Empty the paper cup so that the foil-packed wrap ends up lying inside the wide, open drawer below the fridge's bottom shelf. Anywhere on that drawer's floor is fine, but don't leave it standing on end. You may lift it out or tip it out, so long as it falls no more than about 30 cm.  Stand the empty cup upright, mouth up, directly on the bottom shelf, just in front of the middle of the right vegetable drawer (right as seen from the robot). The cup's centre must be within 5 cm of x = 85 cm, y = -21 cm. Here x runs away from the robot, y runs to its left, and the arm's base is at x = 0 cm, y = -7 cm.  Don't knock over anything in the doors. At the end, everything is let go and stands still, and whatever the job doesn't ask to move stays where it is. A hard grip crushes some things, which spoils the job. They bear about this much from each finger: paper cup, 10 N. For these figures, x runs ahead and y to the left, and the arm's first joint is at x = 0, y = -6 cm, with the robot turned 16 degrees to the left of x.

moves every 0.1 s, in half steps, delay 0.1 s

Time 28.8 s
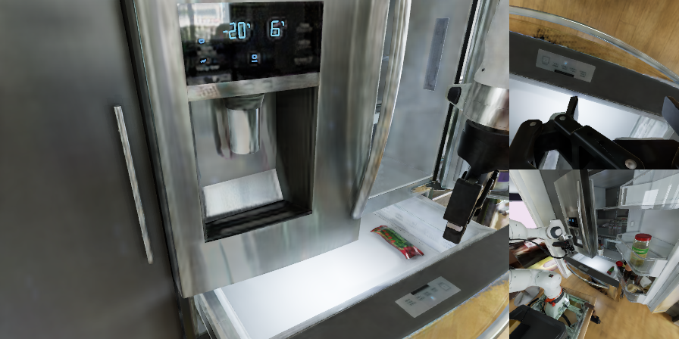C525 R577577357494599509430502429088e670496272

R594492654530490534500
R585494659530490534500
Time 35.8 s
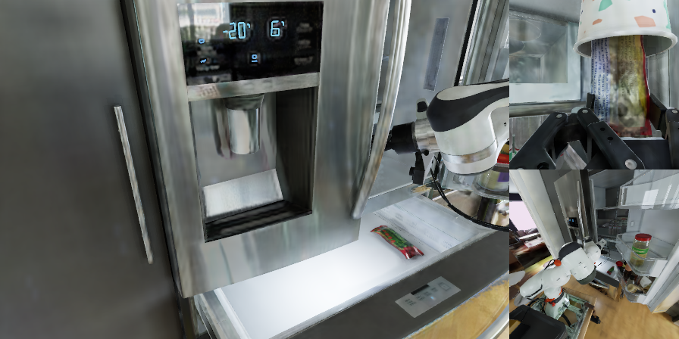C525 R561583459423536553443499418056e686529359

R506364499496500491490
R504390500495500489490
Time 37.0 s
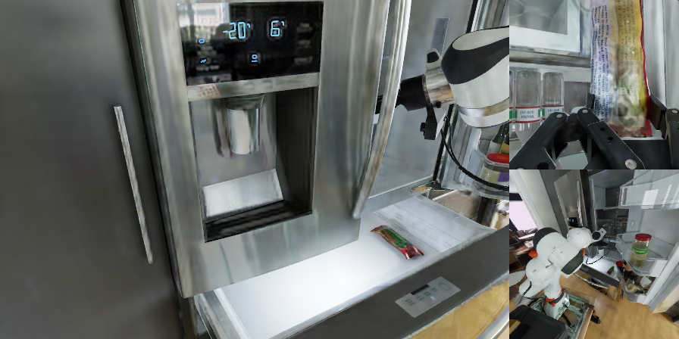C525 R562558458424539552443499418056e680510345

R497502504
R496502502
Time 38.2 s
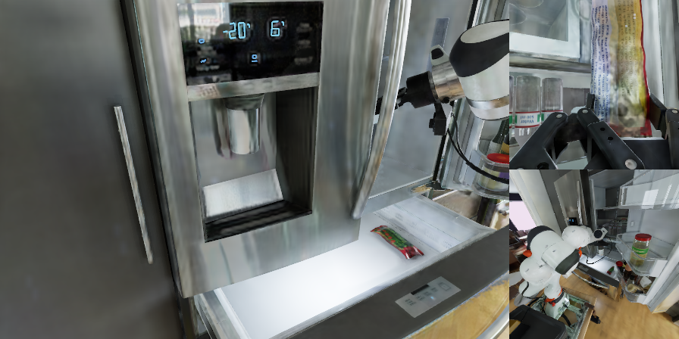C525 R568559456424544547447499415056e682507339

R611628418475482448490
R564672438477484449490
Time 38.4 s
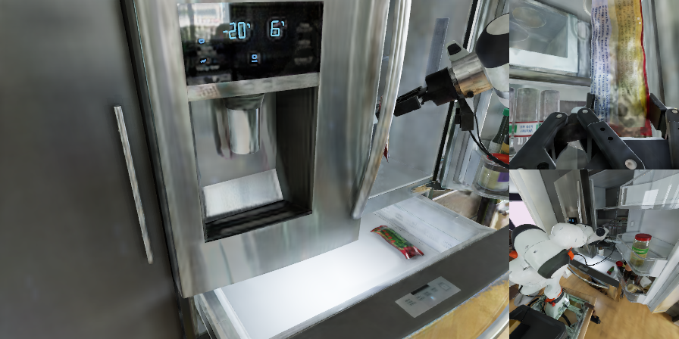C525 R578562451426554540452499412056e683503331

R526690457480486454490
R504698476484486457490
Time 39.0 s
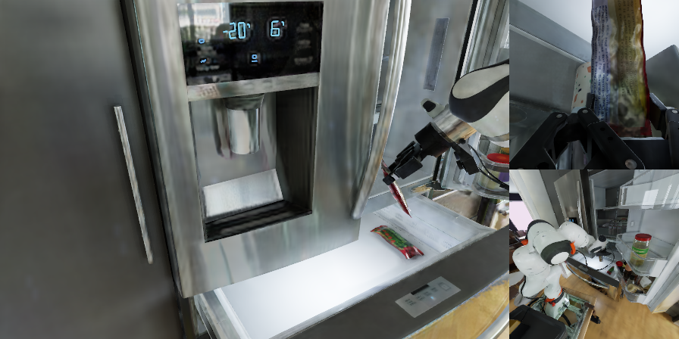C525 R582604443443579521462497408056e669501339

R492672511497494479490
R483666510499496489490
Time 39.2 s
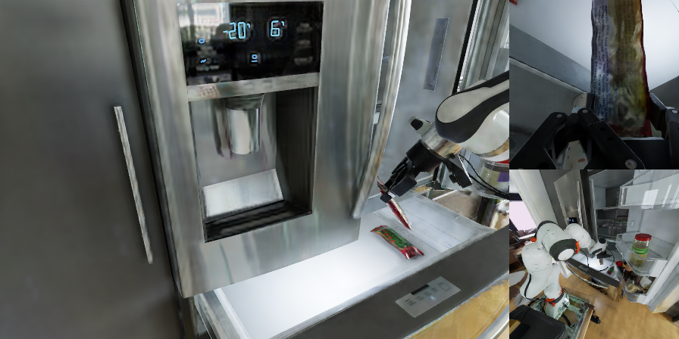C525 R583617443450584518464499407056e664503345

R476664509
R477646511
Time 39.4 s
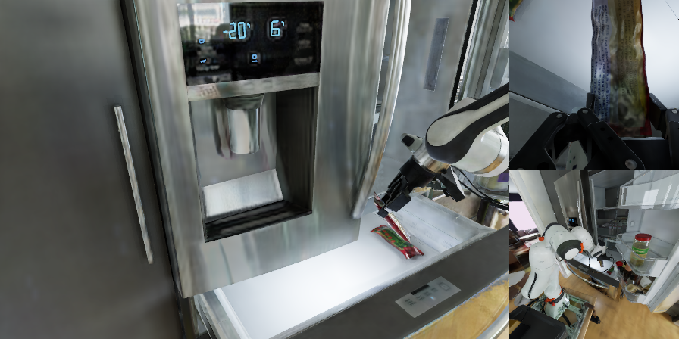C525 R582628443453587517465500406056e661507352

R477628511
R480596514
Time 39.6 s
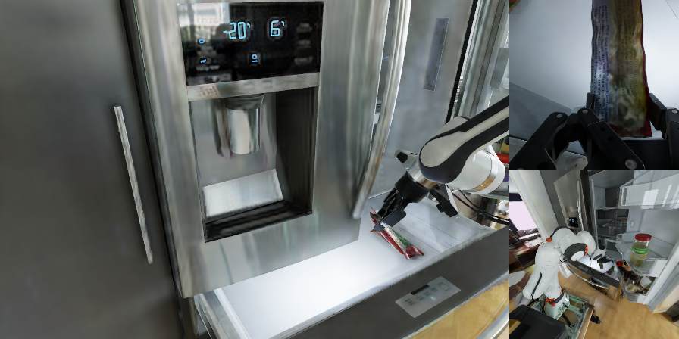C525 R581639443454587516466499406056e660513358

R483568515
R486538513504500503531
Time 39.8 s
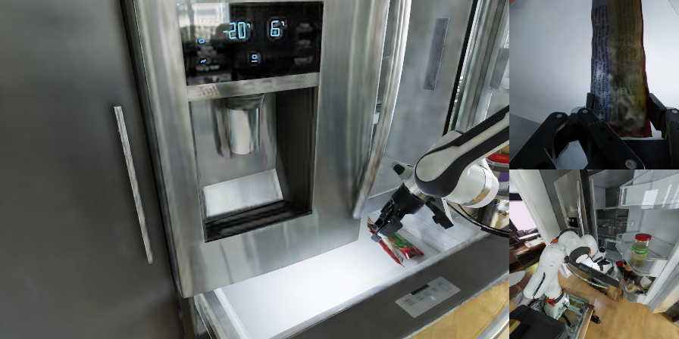C525 R580647443453587516466498406056e660518362

R490518511504500503531
R494508510505500502531
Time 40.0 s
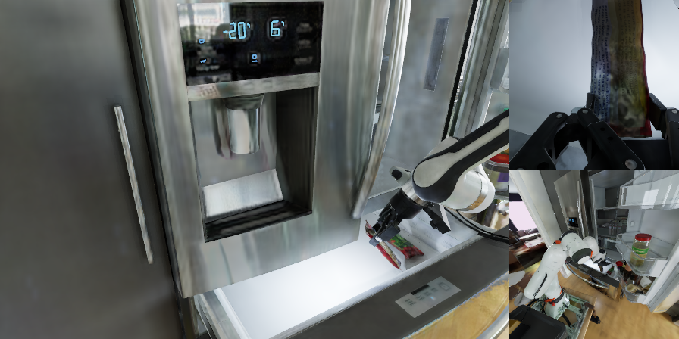C525 R579649443453587515466498406060e660520364

R495504507505500502524
R495506504504500500515
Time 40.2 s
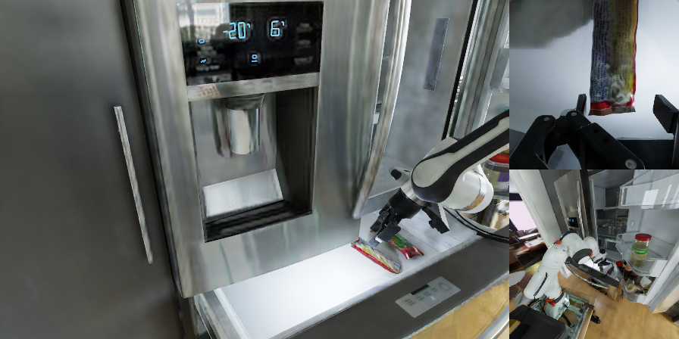C525 R579649444453587516466498406077e660520364

R495506503503500501506
R496506500
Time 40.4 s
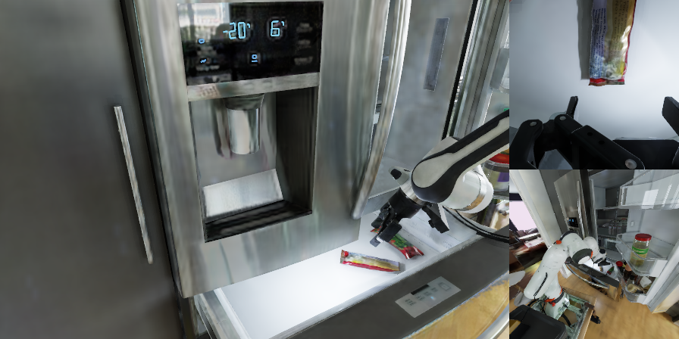C525 R579649444453587516466499406087e660521365

R496506500
R498504501
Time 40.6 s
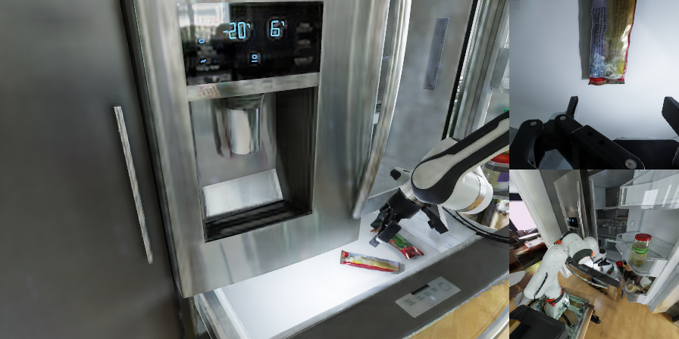C525 R579650444453586516466499406087e660521365

hold
hold
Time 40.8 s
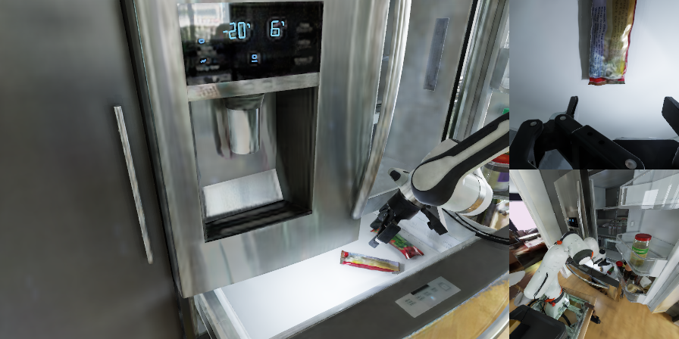C525 R578650444452586517466499406087e660521365

hold
hold
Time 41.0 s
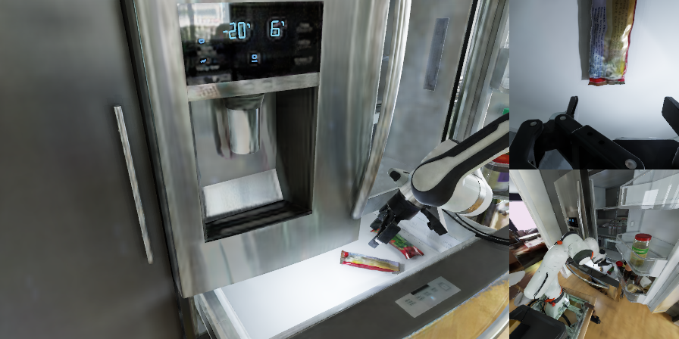C525 R578650445452586517466499406087e660522365

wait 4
R505476496503504507500
R506454495507506514500
R514410491514512529500
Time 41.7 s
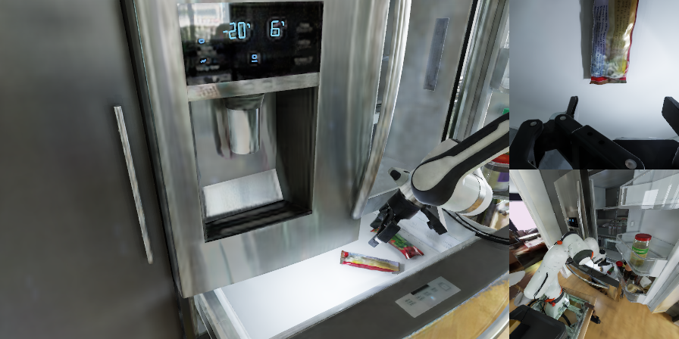C525 R578649445451586518465500406087e661521365

R519380484519514540500
R524360477523516547500
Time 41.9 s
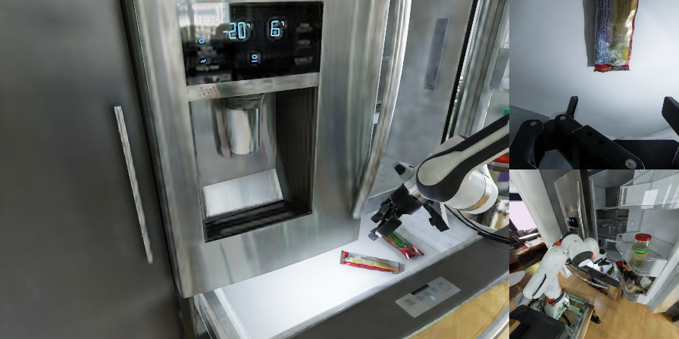C525 R578643446447582523461501408087e666521363

R527352474524514550500
R520360477524512550500
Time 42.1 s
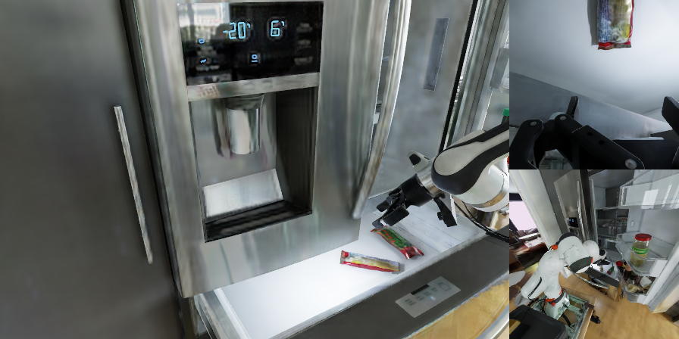C525 R581632446440574530456501410087e676521358

R511370481525512548500
R500390487523510542500
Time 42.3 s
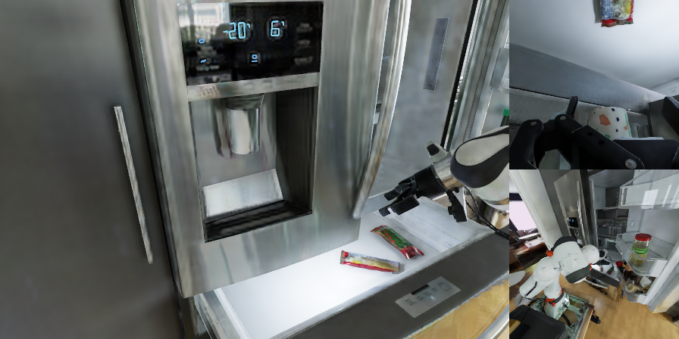C525 R583622446434565537452501412087e687522353

R492406488518506538500
R488430488514502529500
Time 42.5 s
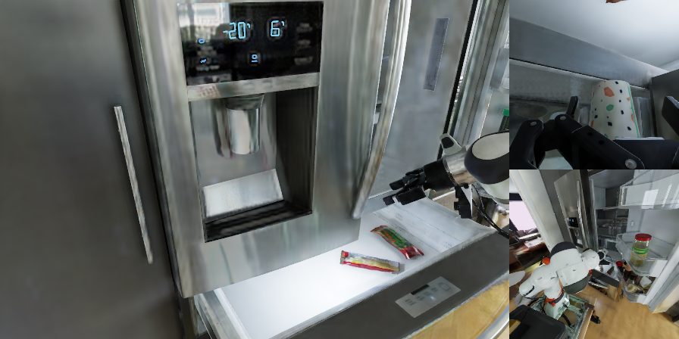C525 R585614447430557543449501414087e694526349

R489446490511500523500
R489466487510498515500
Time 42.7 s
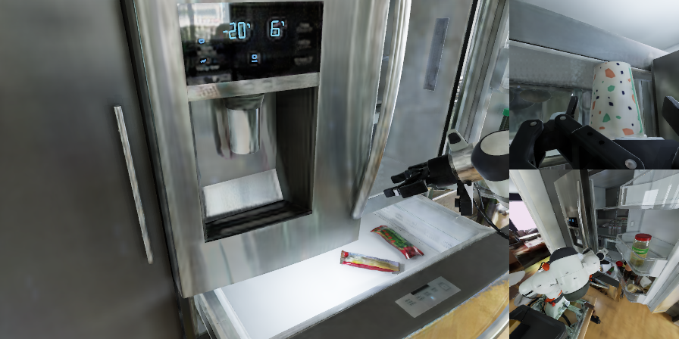C525 R584608447427551545447500415087e698529348

R490482485507498510500
R490490480505496506500
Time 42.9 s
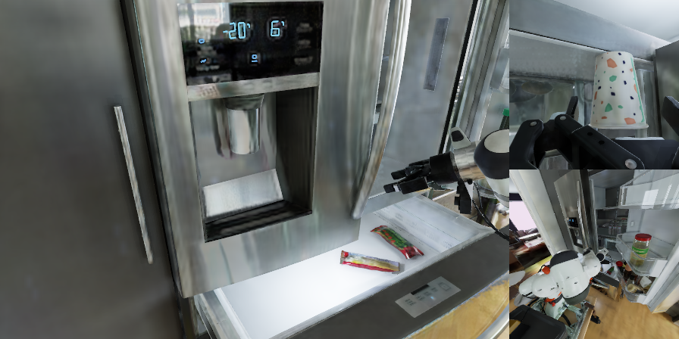C525 R584606448426548547446499416087e700532348

R492494479504496503500
R492494479505496502500
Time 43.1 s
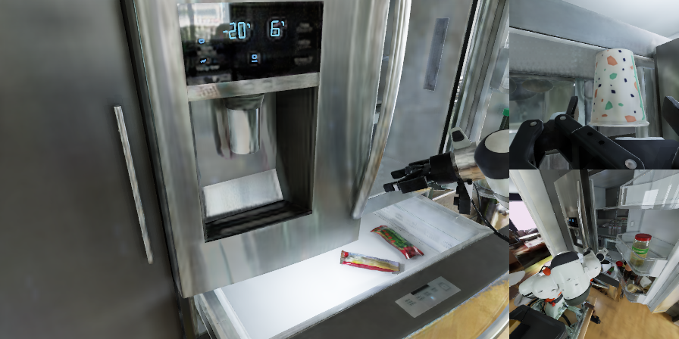C525 R584606448425547547446498416087e700533348

R495496480504496500500
R496498482
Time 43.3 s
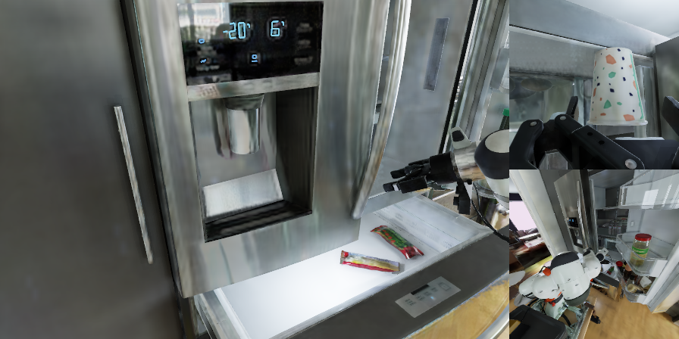C525 R583605447425546547447499415087e701533348

R498500487
R499500494
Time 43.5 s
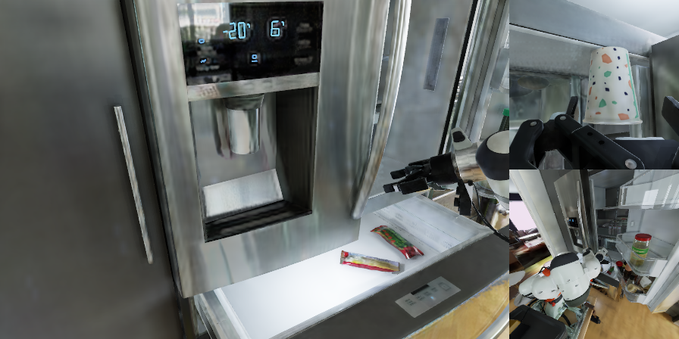C525 R583605446424546547448500415087e701533347

hold
hold
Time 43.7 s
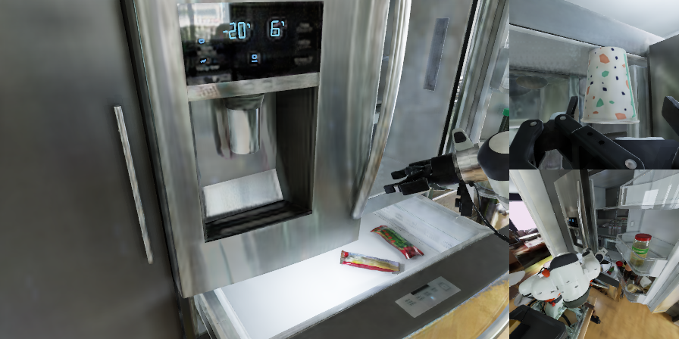C525 R583605445424545546448500415087e702533347

hold
hold
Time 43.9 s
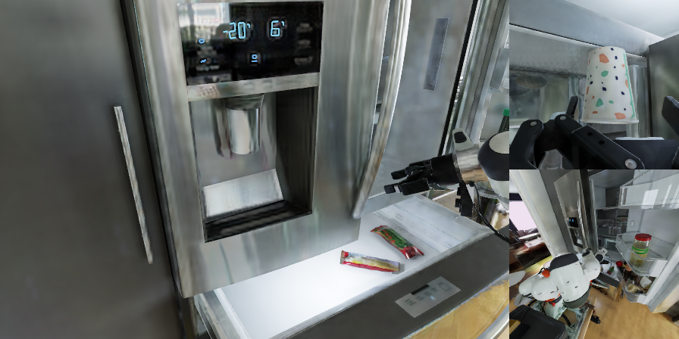C525 R583605445424545546448500415087e702533347

R479516517498498501500
R460530533
R435538549498496501500
R416544565
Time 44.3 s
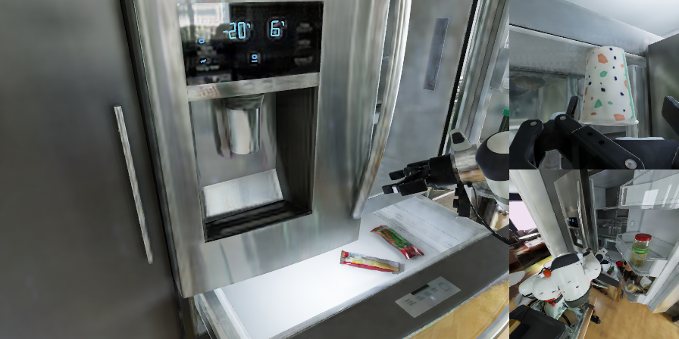C525 R581606446423545546449500414087e701535349

R413538569
R417528567
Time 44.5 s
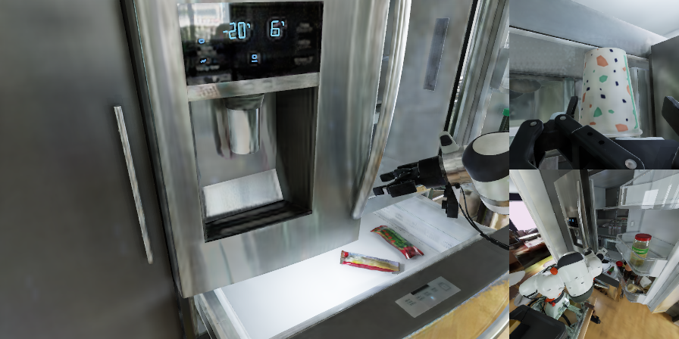C525 R575609449423545544450499414087e697537354

R438520556
R456514548
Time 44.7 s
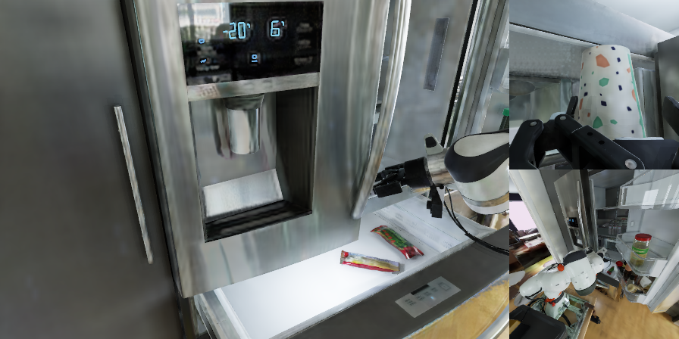C525 R569610452422545544450498413087e692539360

R480510536501502497494
R493508528501502497494
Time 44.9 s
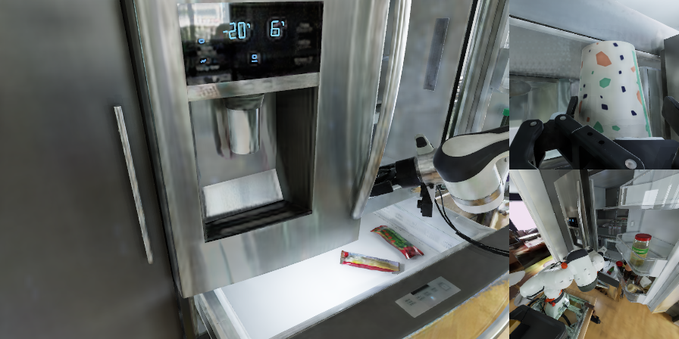C525 R565611454422545544451499413087e689540362

R500506522501502497495
R501506520
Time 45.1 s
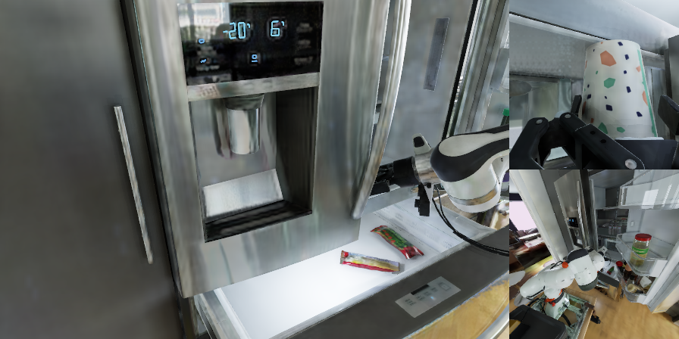C525 R565611455422545544450499413081e688540363

R499506516
R498504514
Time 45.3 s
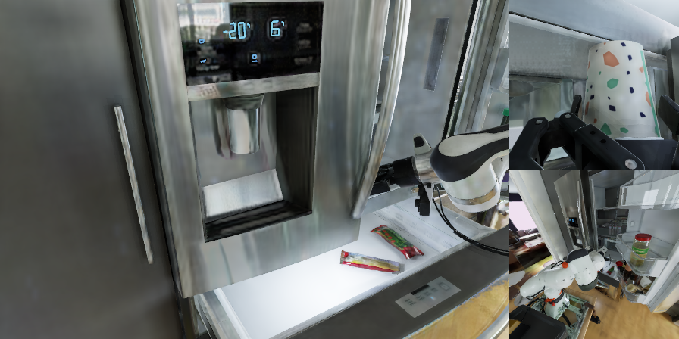C525 R565611456422545544450499413081e688540363

R495502509
R495500504
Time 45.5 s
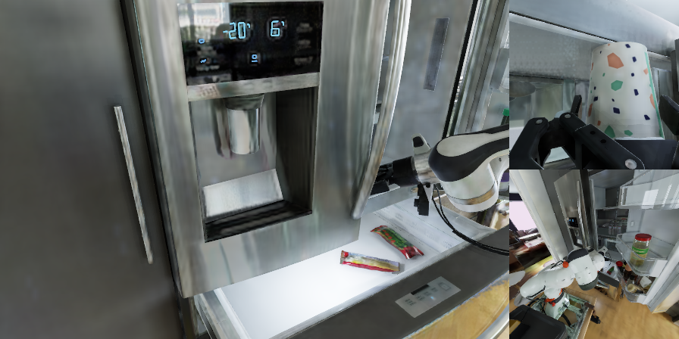C525 R565612457423545545450499414081e687540364

hold
hold
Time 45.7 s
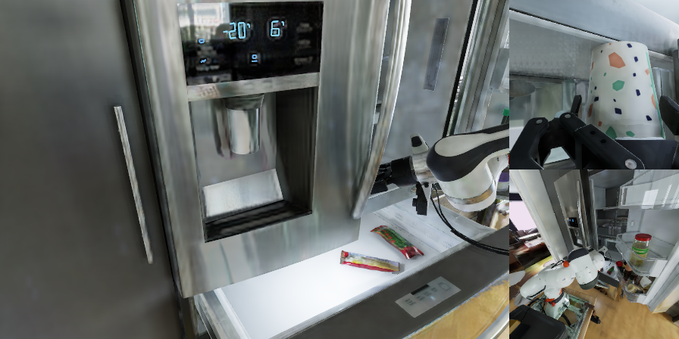C525 R564612457423545545450500414081e687540364

R504500498
R504500498
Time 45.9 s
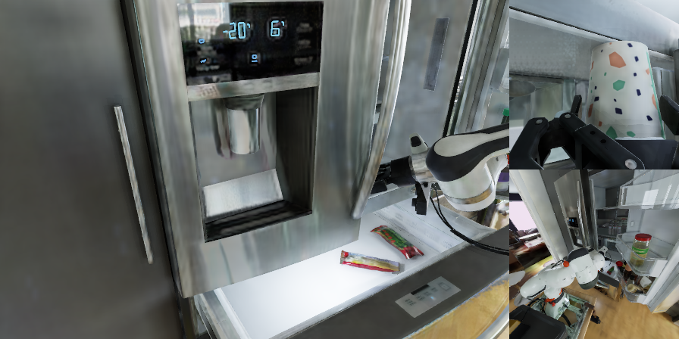C525 R564612458423545545450500414081e686540364

R504500498
R503500496
R503498496
R503498496
R503498496
R503498496
R503498496
R503498496
R503500496
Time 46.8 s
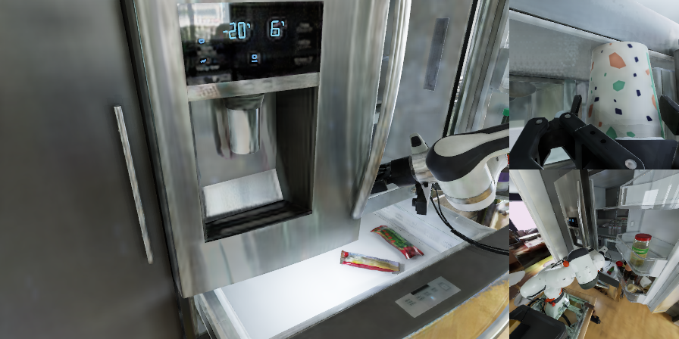C525 R564612458423545545449499414081e686540364

R503500496
R500502496
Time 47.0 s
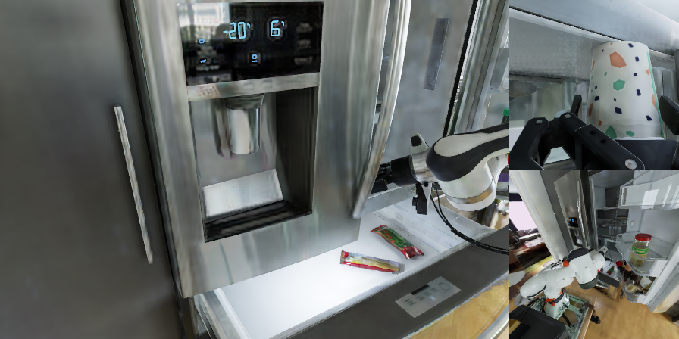C525 R565612458423545545449500414081e686540364

R500502496
R500502496
R500486496
R499468498
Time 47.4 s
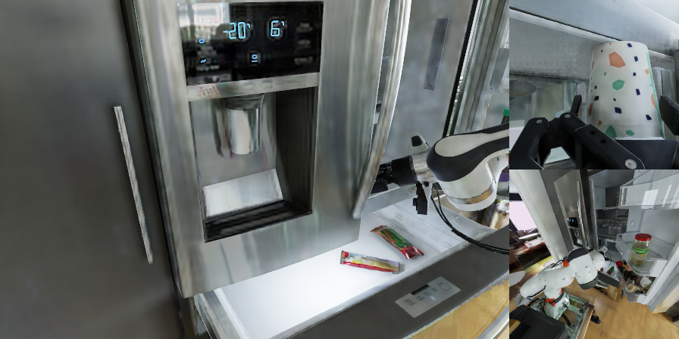C525 R565612458423545545449500414081e687539364

R499450498
R499438498
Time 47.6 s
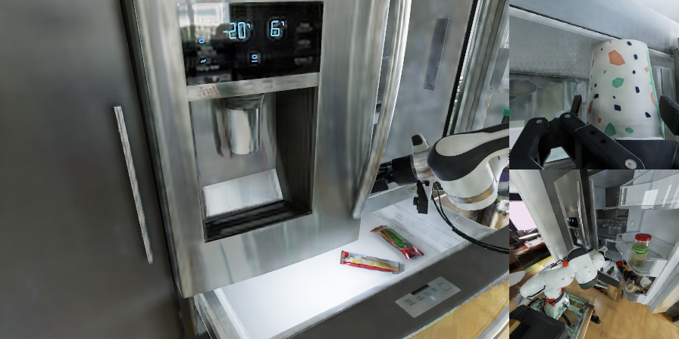C525 R565610458423545545449500414081e687538363

R498444496
R498454496
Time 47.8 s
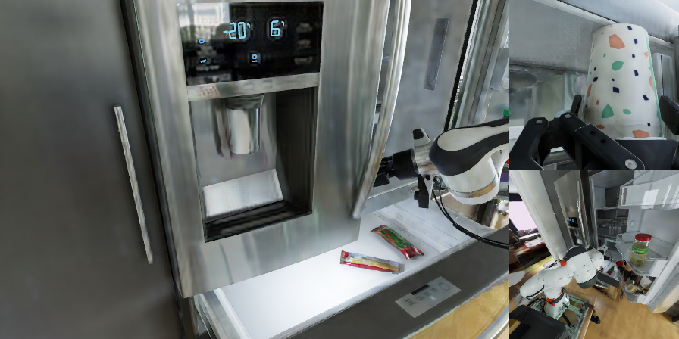C525 R565606458423545545450500414081e687536362

R498472496
R498484496
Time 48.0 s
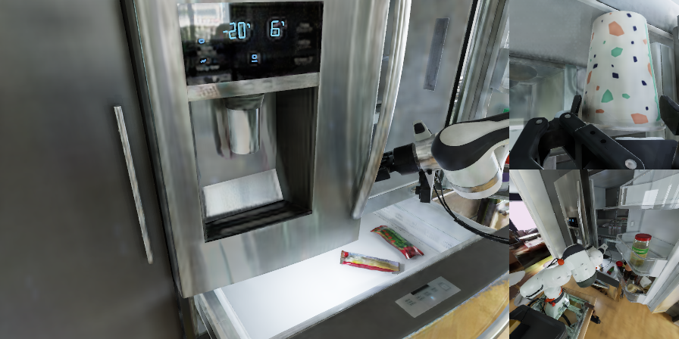C525 R565603458423545545450501414081e686534361

R496490497
R496492497
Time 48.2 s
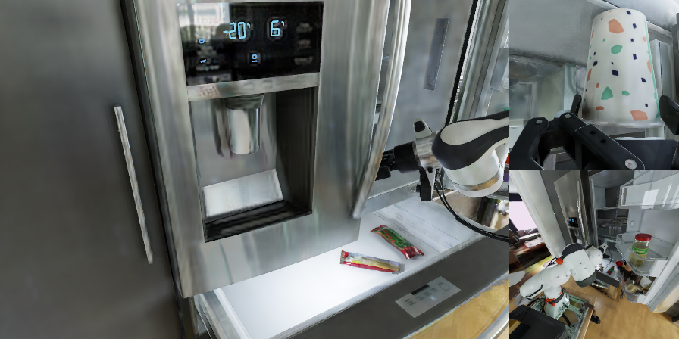C525 R565602457423546545450501413081e686532360

R497492499
R497492499
R498492501
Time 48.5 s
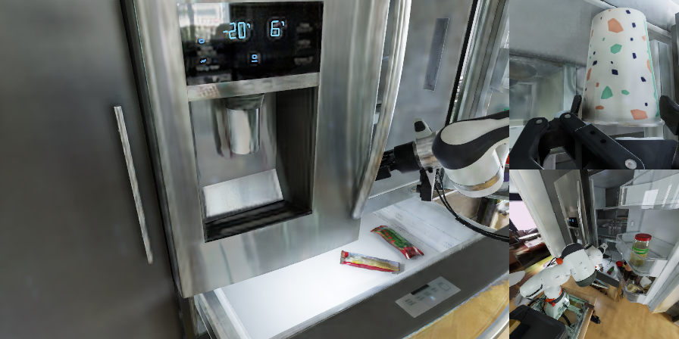C525 R565602457423546545450500414081e686532360

R498494501
R498496501
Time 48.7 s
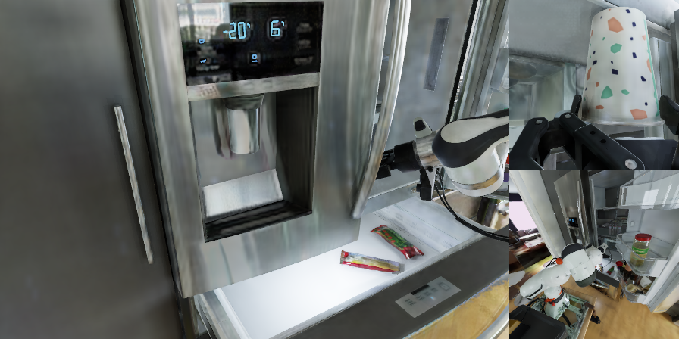C525 R565602457423546545449499414081e686532360

hold
hold
